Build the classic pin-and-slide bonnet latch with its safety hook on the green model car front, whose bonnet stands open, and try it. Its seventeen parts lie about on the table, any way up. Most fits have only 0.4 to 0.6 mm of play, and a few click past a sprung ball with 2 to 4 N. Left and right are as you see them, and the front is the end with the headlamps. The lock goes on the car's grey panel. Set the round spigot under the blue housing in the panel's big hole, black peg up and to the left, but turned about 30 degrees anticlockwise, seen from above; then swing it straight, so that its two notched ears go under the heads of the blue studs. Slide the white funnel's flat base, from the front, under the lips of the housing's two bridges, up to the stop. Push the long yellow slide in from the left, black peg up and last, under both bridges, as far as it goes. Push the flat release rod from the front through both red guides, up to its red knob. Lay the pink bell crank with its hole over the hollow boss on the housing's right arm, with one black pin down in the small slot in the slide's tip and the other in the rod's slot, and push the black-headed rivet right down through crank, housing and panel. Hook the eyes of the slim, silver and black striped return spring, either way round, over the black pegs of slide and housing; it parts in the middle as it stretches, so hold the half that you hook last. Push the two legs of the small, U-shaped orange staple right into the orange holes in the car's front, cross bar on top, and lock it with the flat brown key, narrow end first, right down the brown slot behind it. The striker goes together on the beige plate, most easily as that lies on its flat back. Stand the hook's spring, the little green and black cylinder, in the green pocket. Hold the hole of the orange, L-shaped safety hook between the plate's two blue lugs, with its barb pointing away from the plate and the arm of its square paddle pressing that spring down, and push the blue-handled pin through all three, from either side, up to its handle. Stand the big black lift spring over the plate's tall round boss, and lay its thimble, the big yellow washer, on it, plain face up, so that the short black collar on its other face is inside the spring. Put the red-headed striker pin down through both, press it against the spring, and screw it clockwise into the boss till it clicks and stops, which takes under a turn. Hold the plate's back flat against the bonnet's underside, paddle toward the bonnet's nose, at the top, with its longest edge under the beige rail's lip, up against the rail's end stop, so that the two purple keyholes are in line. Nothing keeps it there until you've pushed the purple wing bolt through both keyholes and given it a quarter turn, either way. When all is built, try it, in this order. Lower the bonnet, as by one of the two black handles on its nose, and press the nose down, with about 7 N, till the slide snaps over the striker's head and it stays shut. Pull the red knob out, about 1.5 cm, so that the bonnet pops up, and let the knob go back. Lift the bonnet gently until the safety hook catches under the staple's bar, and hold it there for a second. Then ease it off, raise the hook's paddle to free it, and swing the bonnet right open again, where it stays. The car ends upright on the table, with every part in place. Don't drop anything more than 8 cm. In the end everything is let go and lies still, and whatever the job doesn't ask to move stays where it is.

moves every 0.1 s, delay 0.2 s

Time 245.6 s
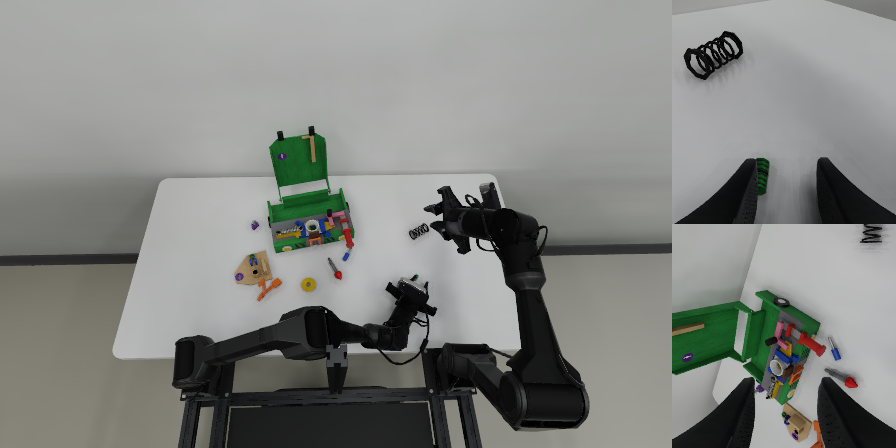C560 R555666353465575556535566434033 L564741343550533580585499447029

L495498493
L491495487
L492496489
L494493486500499499500
L495491485
L495490484
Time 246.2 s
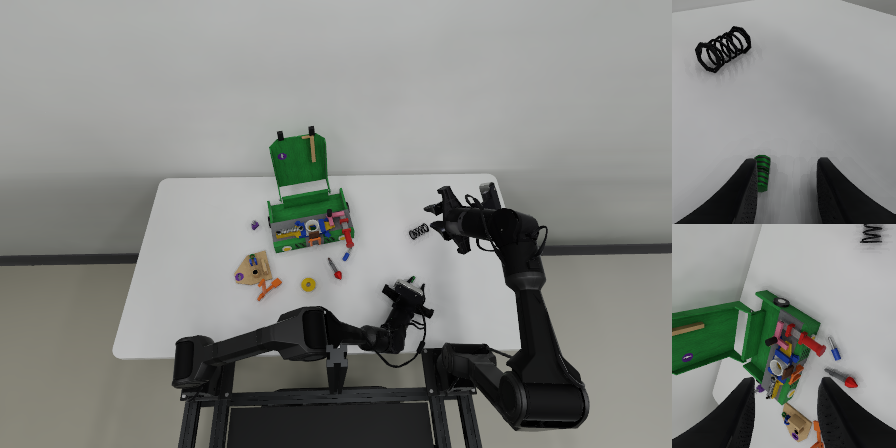C560 R555666353465575556535566434033 L561741342549534581586500448029

L499489488
L502482491502500497500
L502481491502500497500
L501480490502500497500
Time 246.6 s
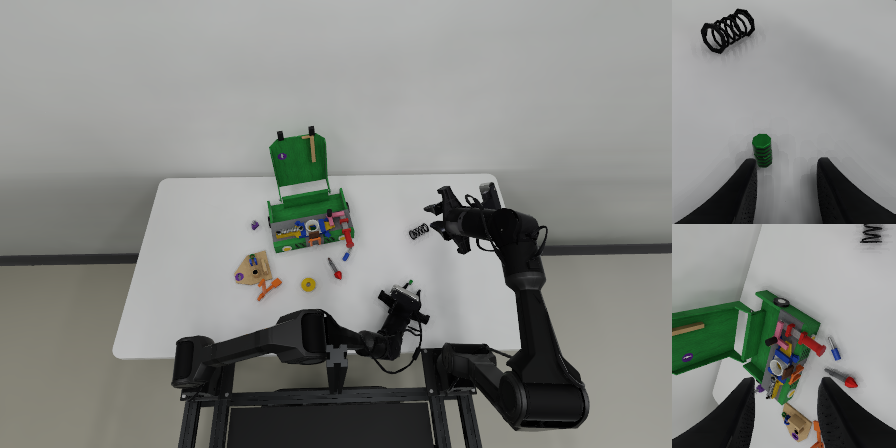C560 R555666353465575556535566434033 L558743338548536580586500449030

L501479490502500497500
L501478491502500496500
L502477493503500496500
L504477496503499496500
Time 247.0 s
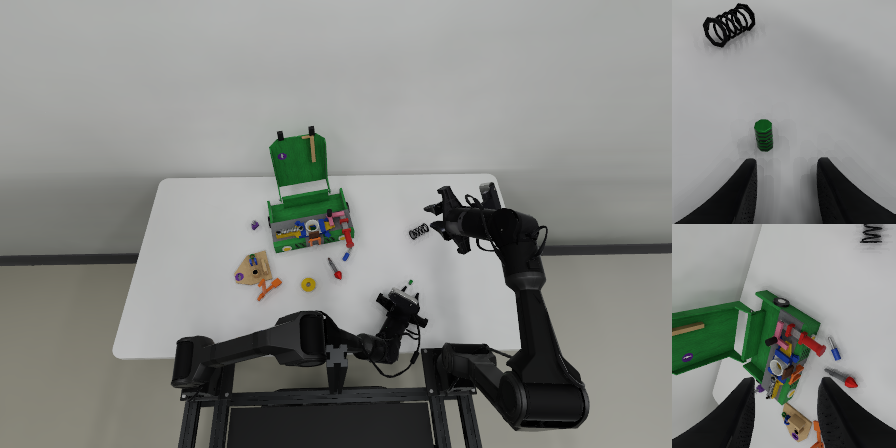C560 R555666353465575556535566434033 L557743335548538580586501448030

L506477498503499495500
L507477498503500495500
L507477498504500495500
L507477499504500496500
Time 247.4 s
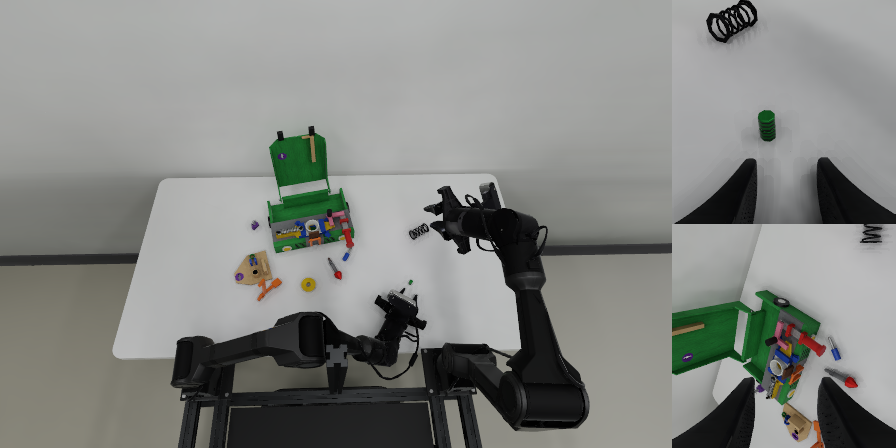C560 R555666353465575556535566434033 L556743334547538580586501449030

L507480499503500496500
L506486499502501497500
L504492500
L502496500
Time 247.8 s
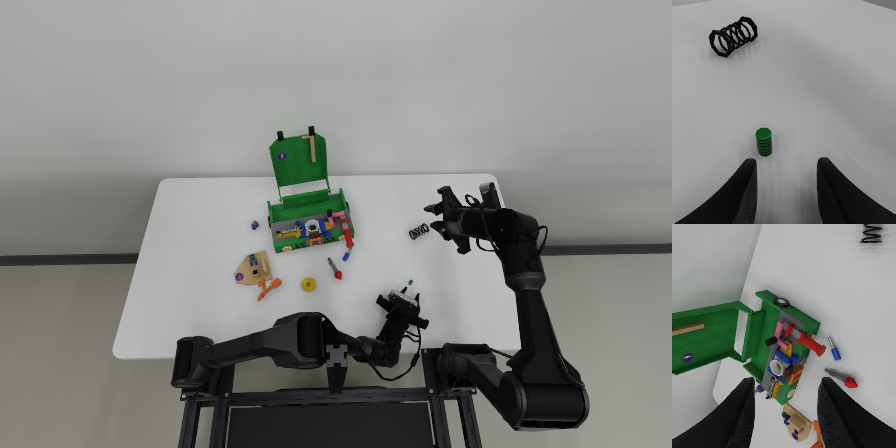C560 R555666353465575556535566434033 L557739334548535581586499449030

L501498500
hold
hold
hold
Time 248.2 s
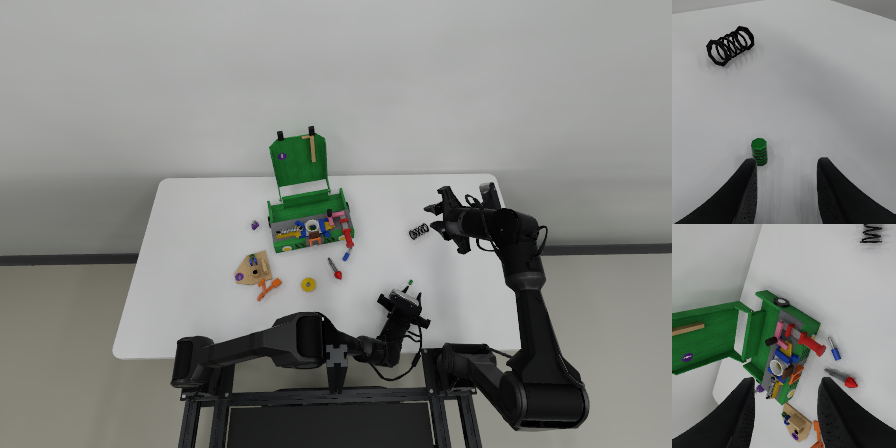C560 R555666353465575556535566434033 L557737334549534580586499449030

hold
L510493507497507504500
L520485514493515508500
L526480517492525512500
L526479520492530513500
L518484515494534514500
L511488510495536514500
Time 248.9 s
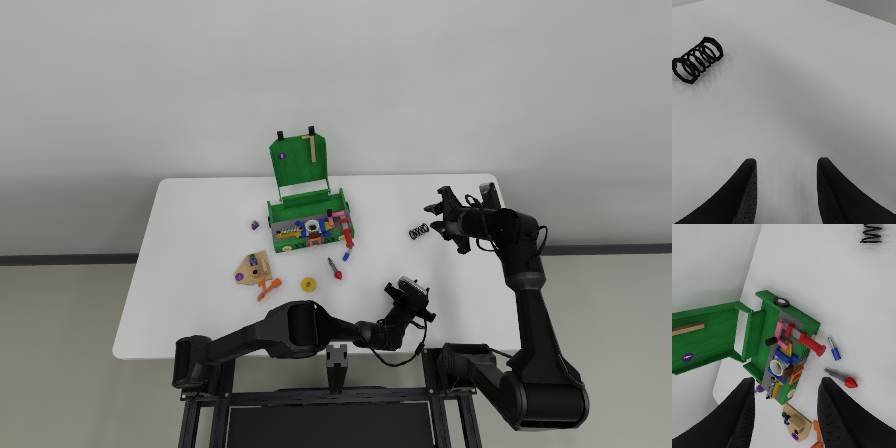C560 R555666353465575556535566434033 L563732337559543569576500435030

L499492504496537515500
L490495500497537516500
L478497498498536517500
L468499497498536518500
